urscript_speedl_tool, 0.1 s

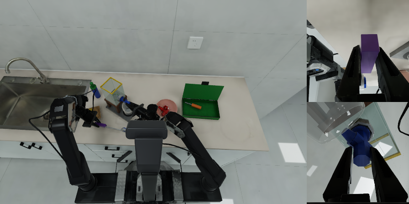R -146 843 505, -83 -2 56, -46 -55 -70, 20. L -332 905 393, 38 92 -7, 22 -1 98, 18. Camera 981, 1 85 52, 100 -1 0

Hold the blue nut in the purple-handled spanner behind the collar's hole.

speedl(in_tool([0.000, 0.000, 0.000, 0.00, 0.00, 0.00]), a=5) # right
rq_move(255) # right
speedl(in_tool([-0.039, 0.040, -0.088, -0.33, 0.11, 0.45]), a=5) # left
rq_move(255) # left
